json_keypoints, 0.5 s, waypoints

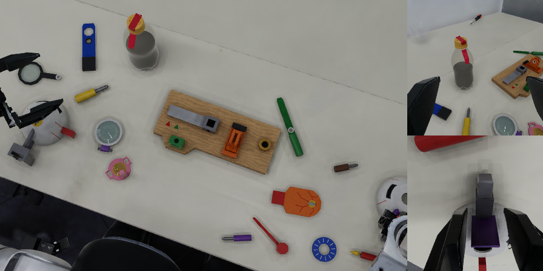R 261 -351 32, 25 -5 -97, 19 98 0, 32. L 278 272 198, 72 -66 -21, -68 -74 1, 82. Camera 84 -55 941, 24 8 -97, 31 -95 0
{"right": {"points": [231.1, -344.7, 148.2, 255.8, -376.6, 32.2, 265.9, -325.1, 32.1]}, "left": {"points": [191.7, 351.1, 223.3, 243.6, 234.1, 198.8, 312.3, 309.0, 197.3]}}

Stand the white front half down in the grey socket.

{"right": {"points": [232.3, -345.2, 131.6, 258.1, -377.9, 16.0, 268.1, -326.8, 15.6]}, "left": {"points": [191.6, 351.1, 223.0, 243.7, 234.1, 198.6, 312.3, 309.1, 197.2]}}
